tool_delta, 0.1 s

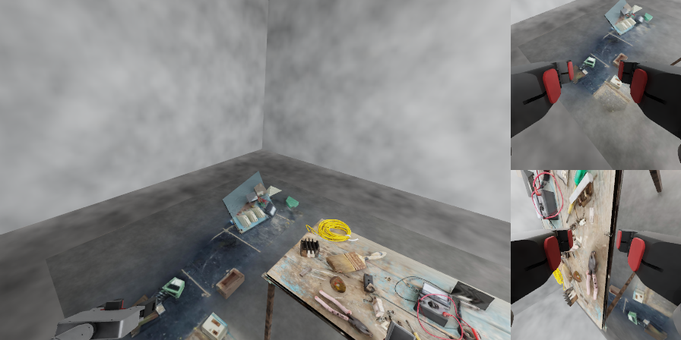R 441 789 414, 46 73 51, -51 68 -52, 106. L -439 832 580, -4 67 74, 100 3 3, 106. Base. Camera 824, 1 40 92, 100 -3 0

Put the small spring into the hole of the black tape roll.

R501504503500500500499 L500500500500500500500 B500500500
